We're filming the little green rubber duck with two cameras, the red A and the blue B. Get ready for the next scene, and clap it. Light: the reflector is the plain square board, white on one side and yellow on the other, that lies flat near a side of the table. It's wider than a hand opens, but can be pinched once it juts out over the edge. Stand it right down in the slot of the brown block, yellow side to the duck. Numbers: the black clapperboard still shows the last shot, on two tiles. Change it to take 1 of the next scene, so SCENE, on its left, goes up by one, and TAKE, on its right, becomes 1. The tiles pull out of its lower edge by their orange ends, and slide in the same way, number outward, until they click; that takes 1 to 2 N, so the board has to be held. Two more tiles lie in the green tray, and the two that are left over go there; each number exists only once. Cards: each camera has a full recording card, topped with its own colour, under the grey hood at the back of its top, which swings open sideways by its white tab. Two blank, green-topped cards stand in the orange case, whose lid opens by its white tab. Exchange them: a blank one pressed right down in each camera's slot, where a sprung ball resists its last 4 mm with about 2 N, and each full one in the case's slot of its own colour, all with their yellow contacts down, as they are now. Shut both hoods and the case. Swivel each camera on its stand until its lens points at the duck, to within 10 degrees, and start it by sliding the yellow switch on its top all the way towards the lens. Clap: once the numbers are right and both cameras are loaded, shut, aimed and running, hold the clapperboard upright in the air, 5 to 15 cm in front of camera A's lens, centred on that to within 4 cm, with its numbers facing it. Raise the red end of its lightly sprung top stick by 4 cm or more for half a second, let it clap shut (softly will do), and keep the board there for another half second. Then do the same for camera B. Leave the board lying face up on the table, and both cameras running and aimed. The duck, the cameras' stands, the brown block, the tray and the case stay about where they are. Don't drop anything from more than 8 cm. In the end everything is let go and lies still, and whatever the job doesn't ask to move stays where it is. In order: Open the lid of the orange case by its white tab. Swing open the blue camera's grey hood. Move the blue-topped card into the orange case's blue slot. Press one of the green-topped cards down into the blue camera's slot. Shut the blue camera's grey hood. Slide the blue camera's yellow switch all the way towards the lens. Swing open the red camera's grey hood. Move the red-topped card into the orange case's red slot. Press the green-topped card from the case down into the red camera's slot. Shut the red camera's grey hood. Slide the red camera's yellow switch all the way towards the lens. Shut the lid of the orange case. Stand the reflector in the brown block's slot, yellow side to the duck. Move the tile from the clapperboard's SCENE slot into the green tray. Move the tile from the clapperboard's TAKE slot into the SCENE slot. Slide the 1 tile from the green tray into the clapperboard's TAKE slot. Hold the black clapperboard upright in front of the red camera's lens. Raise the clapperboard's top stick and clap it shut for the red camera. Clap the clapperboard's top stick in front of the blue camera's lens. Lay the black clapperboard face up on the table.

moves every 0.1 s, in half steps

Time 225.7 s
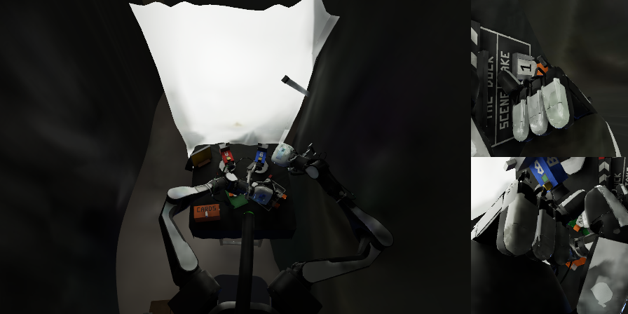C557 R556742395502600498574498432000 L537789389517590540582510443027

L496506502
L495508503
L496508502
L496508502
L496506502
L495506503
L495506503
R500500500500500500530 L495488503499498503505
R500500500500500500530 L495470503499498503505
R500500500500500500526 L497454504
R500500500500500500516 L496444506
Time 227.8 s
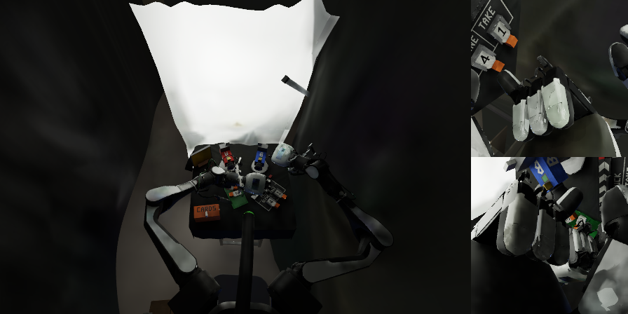C557 R556742395502600498574498432023 L526770378520597486593477472027

L470464486467482492500
L469464487467482492500
L466466490467482492500
L464468491467480492500
L462470495467480492500
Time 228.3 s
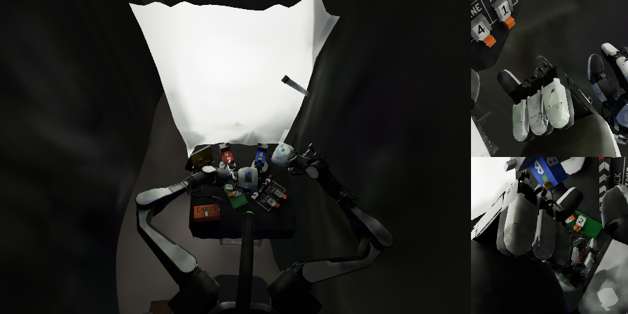C557 R556742395502600498574498432023 L519763374529587460594467496027

L460474496467482492500
R484526495508492498500 L458480501470482493500
R470550490518482495500 L455484505470482493500
R474548484513486498500 L466490504479488495500
R477554480509492495500 L470492506482490496500
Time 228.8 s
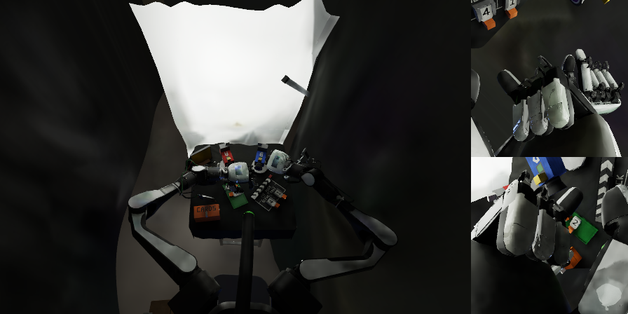C557 R551748394504600509580502440023 L511759373540572443591463517027

R473560487514492493500 L471492508479488495500
R469564484514492493500 L468494512480488497500
R463570476510496493500 L466494513480488497500
R458570479512498492500 L465496515478488496500
R457566482512496489500 L467496515478488496500
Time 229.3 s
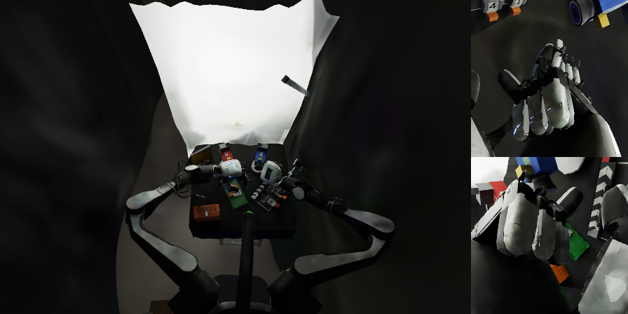C557 R546762392512596524582504444023 L505758374548557433588466534027

R453568479512502487500 L466498517480486497500
R450574476508508489500 L467498515478486496500
R448574473504508491500 L467498515479488495500
R447570475503506485500 L465498515478488496500
R451564478504508482500 L467498515478488496500
